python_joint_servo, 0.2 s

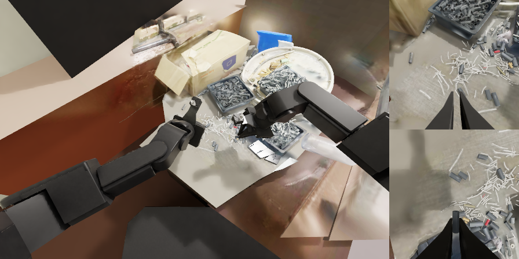R joints -36 32 48 -78 -24 71 43, 498 -133 81, -5 43 -90, 97 22 5, 8. L joints 22 -22 -62 97 30 30 -43, 528 22 92, 63 -35 -69, -49 -87 0, 8. Torso joints 180. Base. Camera 217 25 602, 50 0 -86, 1 -100 0
right.servo_j([-0.622, 0.550, 0.832, -1.355, -0.424, 1.236, 0.744])
right.gripper.move(0.008)
left.servo_j([0.385, -0.379, -1.082, 1.701, 0.527, 0.531, -0.743])
left.gripper.move(0.008)
torso.move(0.180)
base.move(0.000, 0.000, 0.000)

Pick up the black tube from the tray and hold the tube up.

right.servo_j([-0.584, 0.588, 0.872, -1.422, -0.470, 1.186, 0.788])
right.gripper.move(0.003)
left.gripper.move(0.009)
